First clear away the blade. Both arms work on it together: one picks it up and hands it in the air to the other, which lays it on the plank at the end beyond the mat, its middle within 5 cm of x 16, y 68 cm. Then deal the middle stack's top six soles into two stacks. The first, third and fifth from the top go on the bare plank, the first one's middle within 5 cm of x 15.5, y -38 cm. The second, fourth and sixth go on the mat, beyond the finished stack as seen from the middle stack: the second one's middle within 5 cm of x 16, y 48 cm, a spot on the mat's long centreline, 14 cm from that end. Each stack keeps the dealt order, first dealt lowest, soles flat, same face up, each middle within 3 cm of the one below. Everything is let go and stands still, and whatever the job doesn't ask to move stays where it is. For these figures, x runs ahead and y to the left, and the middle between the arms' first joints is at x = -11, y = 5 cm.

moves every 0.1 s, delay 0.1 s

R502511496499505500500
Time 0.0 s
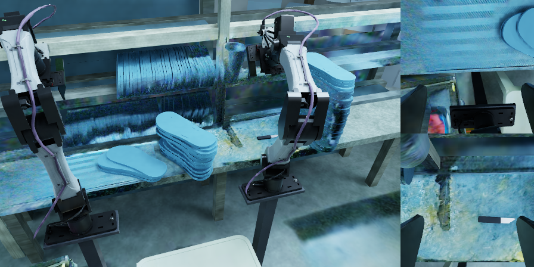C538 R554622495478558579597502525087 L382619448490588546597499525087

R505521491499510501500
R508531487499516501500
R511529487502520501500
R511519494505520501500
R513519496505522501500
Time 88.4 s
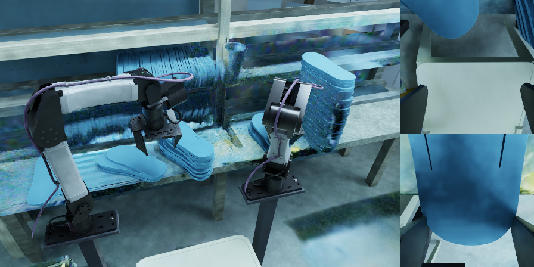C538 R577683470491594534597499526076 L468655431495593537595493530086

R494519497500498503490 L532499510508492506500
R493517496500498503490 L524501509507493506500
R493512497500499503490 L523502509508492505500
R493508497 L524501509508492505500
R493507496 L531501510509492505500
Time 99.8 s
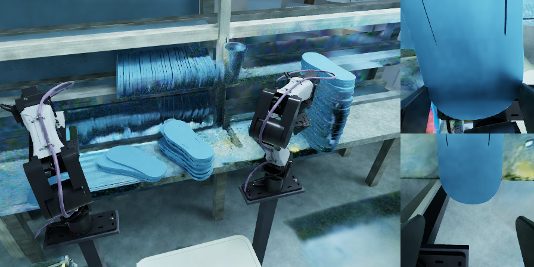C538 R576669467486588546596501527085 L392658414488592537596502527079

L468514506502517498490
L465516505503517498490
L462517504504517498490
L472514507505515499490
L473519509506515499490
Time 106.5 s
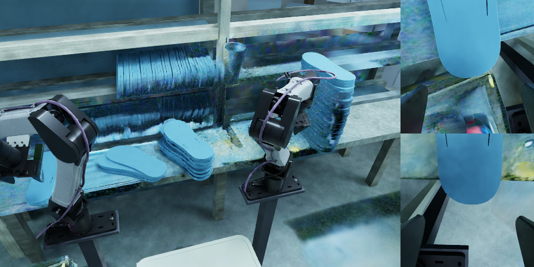C538 R576669467486588546596501527085 L367668410500586551600498503086

hold
hold
hold
hold
hold
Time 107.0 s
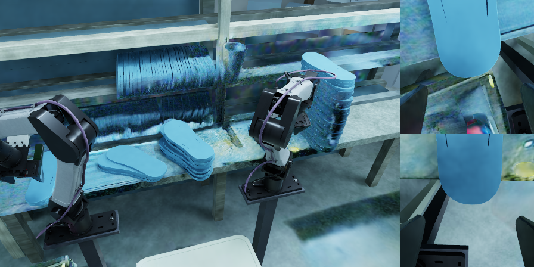C538 R576669467486588546596501527085 L367668410500586551600498503086

done
